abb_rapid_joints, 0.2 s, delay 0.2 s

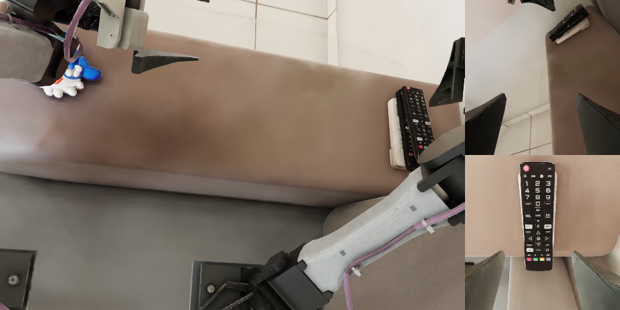R joints -43 130 129 -78 -10 -41, 338 -538 306, 25 0 -97, -2 -100 0, 72. L joints -19 110 49 79 75 18, 341 -58 368, -8 -99 8, -81 2 -58, 75. Camera 11 15 868, 29 -25 -92, 5 -96 27
T_ROB_R: MoveAbsJ [-43.3,130.4,129.4,-78.2,-9.9,-41.2], vmax, fine, tool0;
T_ROB_R: g_MoveTo 72.2;
T_ROB_L: MoveAbsJ [-19.0,110.1,49.4,79.4,75.1,17.6], vmax, fine, tool0;
T_ROB_L: g_MoveTo 74.9;

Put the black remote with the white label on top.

Stop;
